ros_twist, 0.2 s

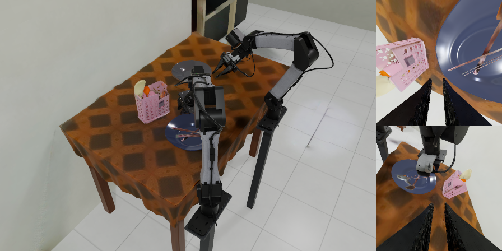R 276 -204 220, 38 80 -46, 85 -10 52, 23. L 330 6 123, 54 0 -84, -79 33 -51, 23. Camera -258 837 983, 40 -61 -68, -84 -55 0

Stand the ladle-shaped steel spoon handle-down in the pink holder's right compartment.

right_twist: {linear: {x: 0.000, y: 0.000, z: 0.000}, angular: {x: 0.00, y: 0.00, z: 0.00}}
right_gripper: {position: 0.024}
left_twist: {linear: {x: -0.064, y: -0.002, z: -0.033}, angular: {x: 0.44, y: 0.14, z: -0.56}}
left_gripper: {position: 0.024}
